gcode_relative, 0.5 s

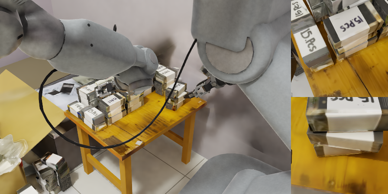R 238 -242 85, 76 5 -65, 7 -100 1, 100. L 352 47 167, 61 -33 -72, -47 -88 0, 100. Camera -244 595 679, 54 -64 -55, -76 -65 0

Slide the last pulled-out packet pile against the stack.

T1 G91 G1 X42.9 Y4.4 Z-59.6 A0.3 B1.3 C3.5 S100.4
